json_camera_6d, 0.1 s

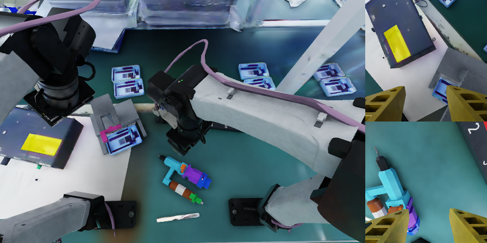R 18 57 524, 1 46 89, 68 -65 33, 45. L -274 -31 429, -47 24 85, 58 -64 50, 46. Camera 590, 0 -41 -91
{"right": {"position": [0.018, 0.057, 0.524], "rotation": [-0.734, -0.599, 0.322, 0.680, -0.654, 0.333], "gripper": 0.045}, "left": {"position": [-0.274, -0.031, 0.429], "rotation": [-0.665, -0.730, -0.156, 0.582, -0.638, 0.504], "gripper": 0.046}}

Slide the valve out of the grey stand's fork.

{"right": {"position": [-0.013, 0.077, 0.532], "rotation": [-0.795, -0.531, 0.295, 0.607, -0.715, 0.348], "gripper": 0.046}, "left": {"position": [-0.273, -0.031, 0.429], "rotation": [-0.665, -0.730, -0.156, 0.582, -0.638, 0.504], "gripper": 0.046}}
